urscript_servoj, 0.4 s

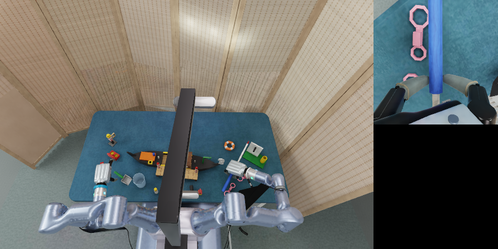R joints -3 -82 74 -74 -41 -58 -104, 285 -320 83, -9 1 -100, 53 85 -4, 17, tips 3 78 130, 5 120 137, -7 87 84, -25 86 81, -44 91 80. L joints 5 -67 -2 -112 87 91 23, 274 377 172, 46 -27 -85, 89 20 42, 98, tips -1 38 136, -2 153 144, 11 83 87, 29 83 82, 48 89 80. Camera -164 -31 1333, 55 0 -83, 2 -100 2
servoj([-0.0525, -1.4267, 1.2952, -1.3001, -0.7095, -1.0056, -1.8233]) # right
rq_move(211) # right
set_thumb([0.003, 0.078, 0.130]) # right
set_index([0.005, 0.120, 0.137]) # right
set_middle([-0.007, 0.087, 0.084]) # right
set_ring([-0.025, 0.086, 0.081]) # right
set_little([-0.044, 0.091, 0.080]) # right
servoj([0.0895, -1.1697, -0.0358, -1.9547, 1.5220, 1.5847, 0.3929]) # left
rq_move(0) # left
set_thumb([-0.001, 0.038, 0.136]) # left
set_index([-0.002, 0.153, 0.144]) # left
set_middle([0.011, 0.083, 0.087]) # left
set_ring([0.029, 0.083, 0.082]) # left
set_little([0.048, 0.089, 0.080]) # left

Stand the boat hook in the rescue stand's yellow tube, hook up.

servoj([-0.2538, -1.3727, 1.4313, -1.5105, -0.7438, -0.8623, -1.9554]) # right
rq_move(255) # right
set_index([0.005, 0.120, 0.136]) # right
